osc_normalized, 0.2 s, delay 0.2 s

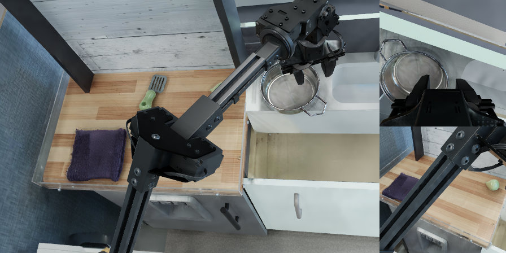R 379 -266 63, 0 1 -100, 30 -95 -1, 37. Camera -2 -274 686, 40 29 -87, 11 -96 -27

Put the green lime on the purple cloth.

[-0.119, 0.104, 0.014, 0.004, 0.005, 0.181, -1.00]
